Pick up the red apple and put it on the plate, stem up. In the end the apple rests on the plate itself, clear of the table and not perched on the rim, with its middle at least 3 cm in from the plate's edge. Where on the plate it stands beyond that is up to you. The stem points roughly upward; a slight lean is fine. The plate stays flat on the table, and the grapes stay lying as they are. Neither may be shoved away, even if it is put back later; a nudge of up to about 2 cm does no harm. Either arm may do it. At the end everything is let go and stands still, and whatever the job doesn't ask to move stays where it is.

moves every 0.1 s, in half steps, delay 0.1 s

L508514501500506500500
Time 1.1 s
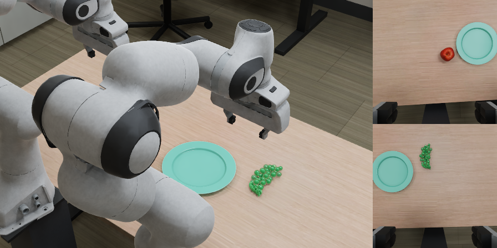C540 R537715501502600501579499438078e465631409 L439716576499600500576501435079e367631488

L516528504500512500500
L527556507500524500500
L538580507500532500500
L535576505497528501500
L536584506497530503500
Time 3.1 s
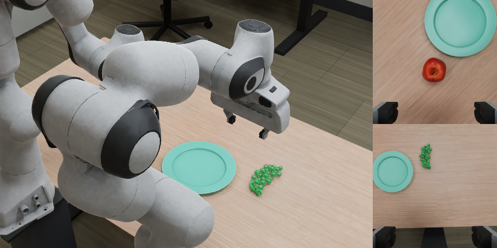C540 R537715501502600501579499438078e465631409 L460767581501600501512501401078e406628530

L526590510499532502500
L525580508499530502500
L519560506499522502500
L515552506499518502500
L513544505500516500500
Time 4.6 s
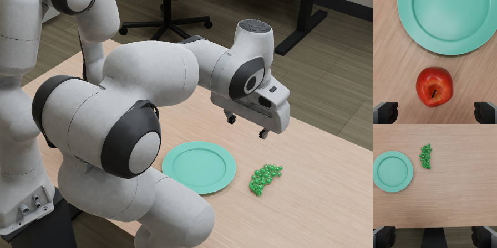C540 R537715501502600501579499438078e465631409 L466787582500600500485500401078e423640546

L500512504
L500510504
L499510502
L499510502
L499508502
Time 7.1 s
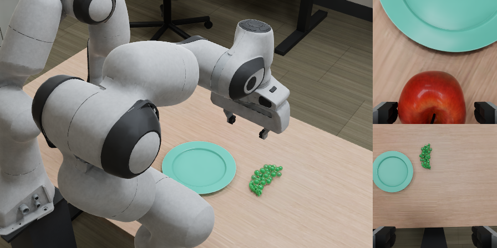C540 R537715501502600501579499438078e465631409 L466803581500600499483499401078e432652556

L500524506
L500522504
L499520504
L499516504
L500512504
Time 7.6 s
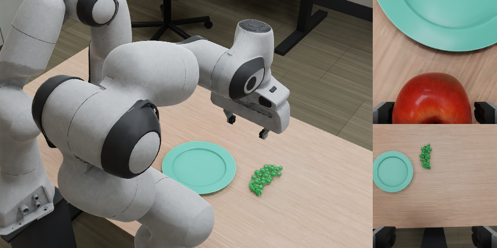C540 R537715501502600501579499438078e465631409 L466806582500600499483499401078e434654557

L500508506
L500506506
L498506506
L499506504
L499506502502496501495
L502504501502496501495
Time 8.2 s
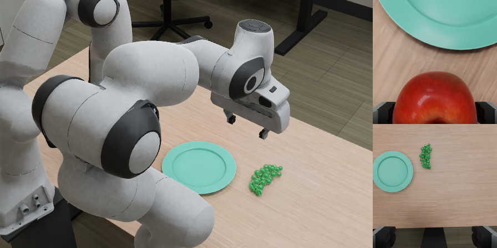C540 R537715501502600501579499438078e465631409 L466807582500600500483500401077e434655557

L503502499502498501491
L503500499502498501491
L501500498500500500495
L501500498500500500491
L500500500500500500495
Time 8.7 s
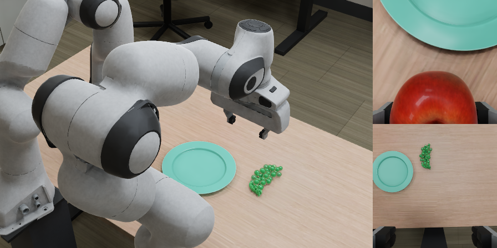C540 R537715501502600501579499438078e465631409 L466807582500600501485501401068e435655557

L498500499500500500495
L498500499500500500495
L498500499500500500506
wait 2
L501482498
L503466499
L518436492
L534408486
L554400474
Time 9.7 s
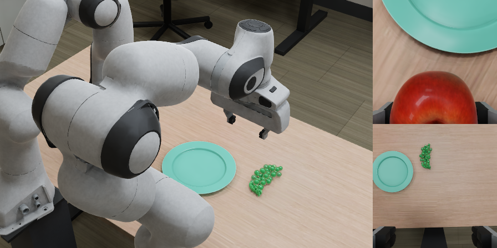C540 R537715501502600501579499438078e465631409 L467805583501600501485501401067e435654555

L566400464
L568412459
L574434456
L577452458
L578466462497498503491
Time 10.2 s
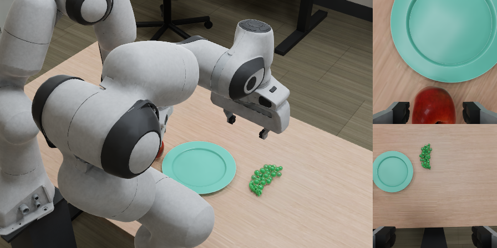C540 R537715501502600501579499438078e465631409 L481792578501600502484502401058e433646546

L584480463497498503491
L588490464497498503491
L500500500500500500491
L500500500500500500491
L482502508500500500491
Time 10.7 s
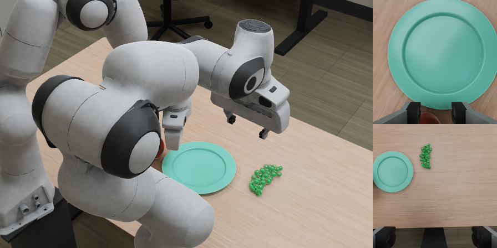C540 R537715501502600501579499438078e465631409 L493789573502600503484503401031e436646541

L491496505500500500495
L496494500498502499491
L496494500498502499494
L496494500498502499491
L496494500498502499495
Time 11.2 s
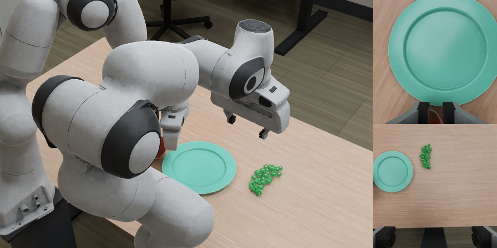C540 R537715501502600501579499438078e465631409 L492790573501600503484503401008e436646542

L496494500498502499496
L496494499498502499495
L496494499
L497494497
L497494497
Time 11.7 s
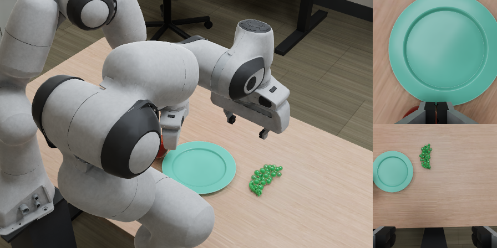C540 R537715501502600501579499438078e465631409 L491790574502600503483503401002e436646542

L499494497
L499494497
L499494497
hold
hold
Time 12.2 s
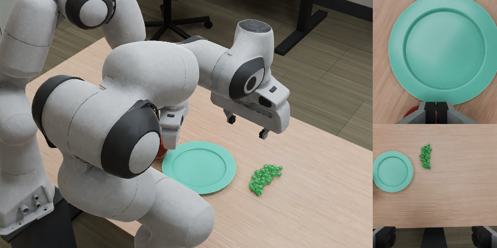C540 R537715501502600501579499438078e465631409 L491789574502600503483503401002e435645542

hold
hold
hold
L491500505499500502540
L482496512499500502540
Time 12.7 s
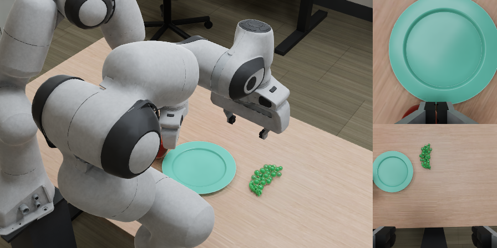C540 R537715501502600501579499438078e465631409 L491789573502600503484503401008e434645542

L462492525499498502540
L446488537499498504540
L455488531499498502531
L454488529499498502513
L461492523
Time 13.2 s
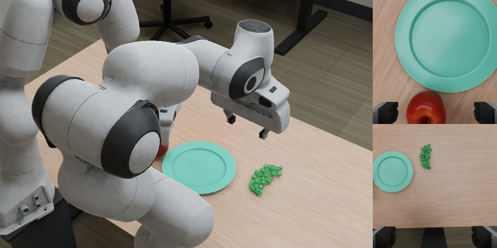C540 R537715501502600501579499438078e465631409 L485788578501600502485502401078e432644544

L464494520497500503500
L472496515
L477500514
L480502511
L484504508
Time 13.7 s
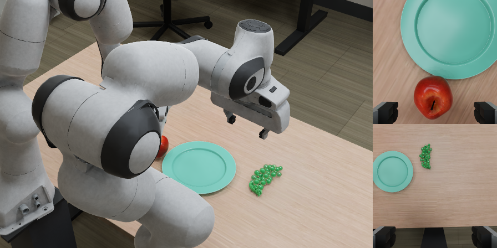C540 R537715501502600501579499438078e465631409 L479788582500600501485501401078e429643546

L484504508
L485508509
L487510510
L493510508
L496510505
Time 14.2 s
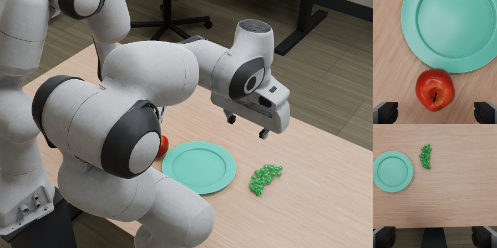C540 R537715501502600501579499438078e465631409 L476788583499600500485500401078e428643547

L499510504
L501510503
L503510503
L503510503
L503510503
L503510503
L503510503
L501508503
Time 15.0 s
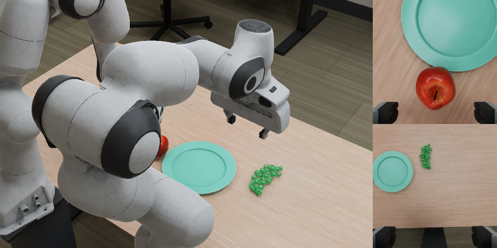C540 R537715501502600501579499438078e465631409 L475789584500600500485500401078e428643547

L503506503
L503502503
L503500503
L503498503
L503498503
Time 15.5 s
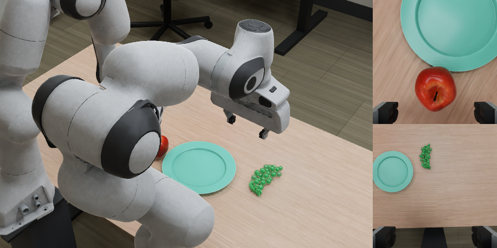C540 R537715501502600501579499438078e465631409 L475790584500600500485500401078e428644548

hold
hold
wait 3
L500516496499490502500
L500530494499482502500
L500550494499474502500
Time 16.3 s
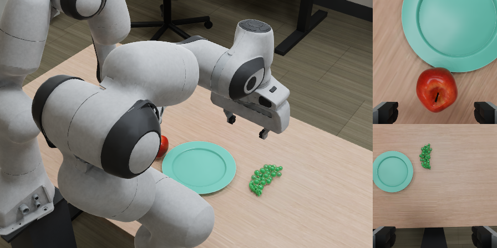C540 R537715501502600501579499438078e465631409 L475790584500600500486500401078e429644549

L504562495500472500500
L505562498502474501500
L507558499503480499500
L508548501503486499500
L508538501503490499500
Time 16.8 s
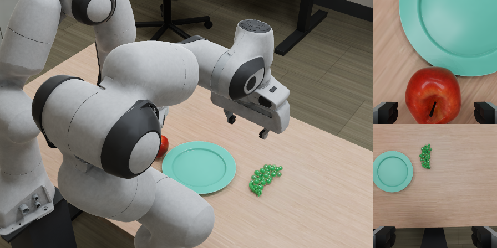C540 R537715501502600501579499438078e465631409 L474800583499600499497499400078e433650552

L507530503504492500500
L506518502504492500500
L506516502504492500500
L506516502504494500500
L504516501504494500500
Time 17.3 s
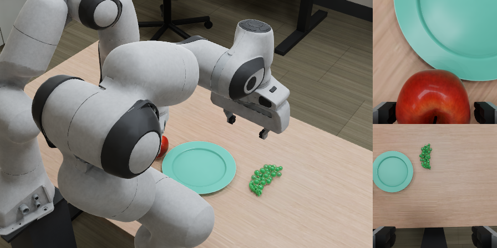C540 R537715501502600501579499438078e465631409 L475805583499600499498499400078e436655555

L504514501504494500500
L504512501504494501500
L504508501504494501500
L504506501504494500500
L504502501504494500500
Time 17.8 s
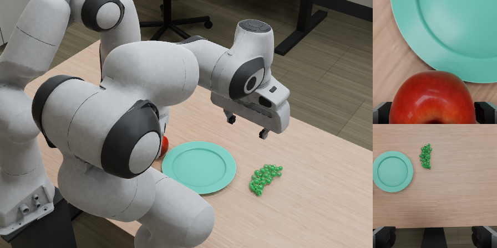C540 R537715501502600501579499438078e465631409 L475807583499600499498499400078e437656556

L504500501504494500500
L504500501504494500500
L504500501504494500500
L502500501504494501495
L501500498502496501495
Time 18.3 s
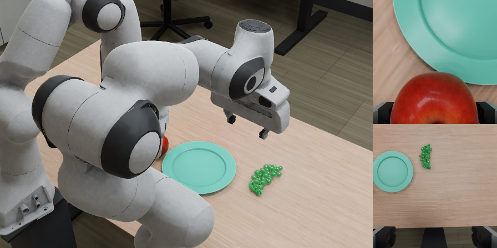C540 R537715501502600501579499438078e465631409 L475807583500600500499500400076e438657555

L501500498502498501491
L500500500500500500491
L497500501500500500495
L497500501500500500491
L497500501500500500495
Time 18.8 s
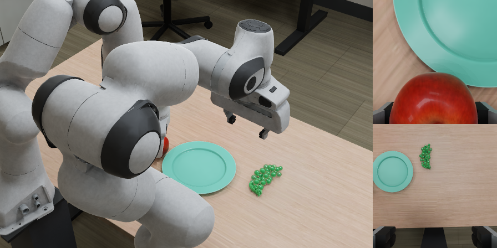C540 R537715501502600501579499438078e465631409 L476807583499600501501501400067e439657554

L497500501500500500495
L498500499500500500495
L498500499500500500506
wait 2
L501482498
L503466497
L520436489
L536406480
L555402466
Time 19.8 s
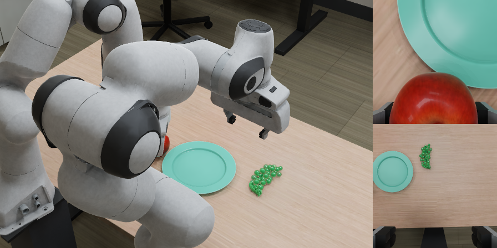C540 R537715501502600501579499438078e465631409 L477805583500600502501502400067e439655553

L566406453
L570420449
L575444448
L578464452
L581478455
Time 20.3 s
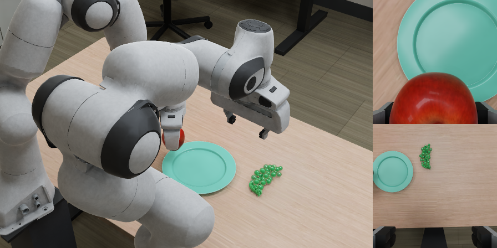C540 R537715501502600501579499438078e465631409 L490793576501600502500502400067e437648544

L579496459
L575508464
L566520471
L546520482
L535524488
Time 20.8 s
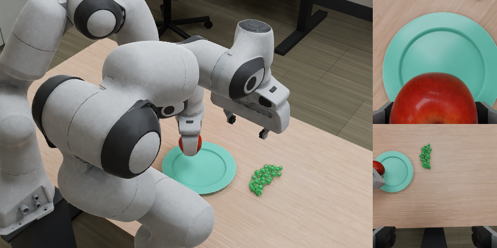C540 R537715501502600501579499438078e465631409 L503792569501600502500502400067e442650539

L529524492
L526522493
L525518493
L520514493
L517512494
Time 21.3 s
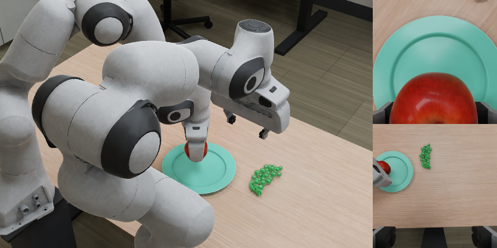C540 R537715501502600501579499438078e465631409 L507797567501600502500502400067e446654539

L515512495
L512514496
L510512496
L510512497
L510506497
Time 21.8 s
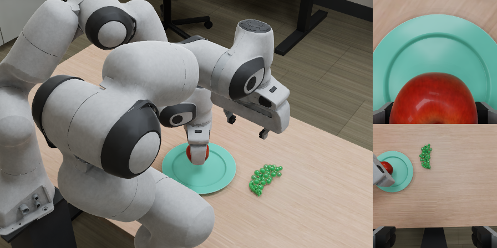C540 R537715501502600501579499438078e465631409 L508800567500600502500502400067e448657539

L510502497
L510498497
L510496497
L508496497
L506496496
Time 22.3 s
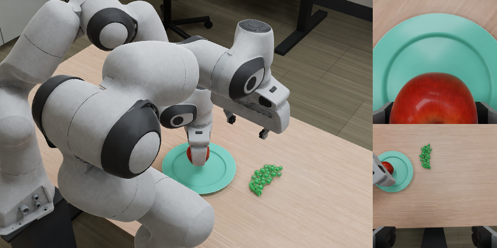C540 R537715501502600501579499438078e465631409 L509800567500600502501502400067e448658540

L503498497
hold
hold
hold
hold
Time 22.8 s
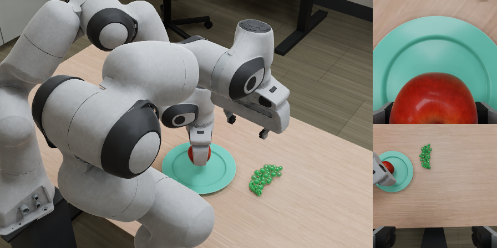C540 R537715501502600501579499438078e465631409 L510800566499600501501501400067e448658539

hold
L500508500
L500514500
L500518500
L499520502
L501522503
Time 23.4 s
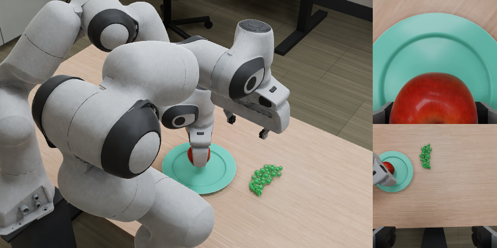C540 R537715501502600501579499438078e465631409 L509801566498600501501501400067e449658540

L503518503
L503516503
L505512504
L505510504
L505508504
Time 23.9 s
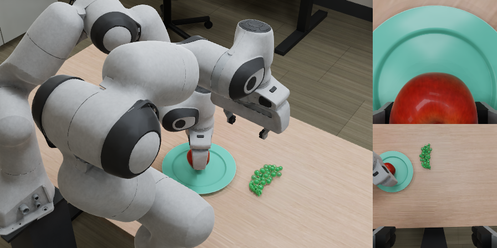C540 R537715501502600501579499438078e465631409 L509804566497600500501500400067e450660540

L505506504
L503504503
L503502503
L503502503
hold
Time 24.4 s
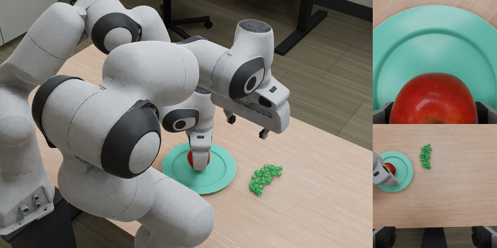C540 R537715501502600501579499438078e465631409 L509805566498600500501500400067e451661540

hold
hold
hold
hold
hold
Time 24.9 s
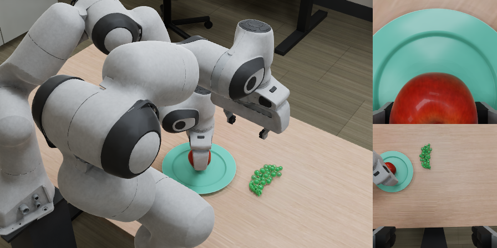C540 R537715501502600501579499438078e465631409 L510805566499600501501501400067e451661540

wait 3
L496502500497500501514
L496500500499500502512
L496500499499500502510
hold
L505494498
